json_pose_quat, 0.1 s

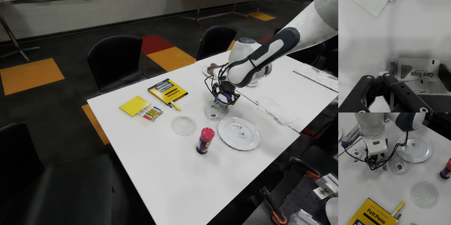R 600 -134 7, 0 0 -100, -98 -18 0, 67. Camera 249 528 618, 53 -45 -72, -59 -80 7
{"arm": {"position": [0.600, -0.134, 0.007], "rotation": [0.002, -0.769, 0.639, 0.000], "gripper": 0.067}}

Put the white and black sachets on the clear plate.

{"arm": {"position": [0.598, -0.134, 0.008], "rotation": [0.002, -0.771, 0.637, 0.002]}}
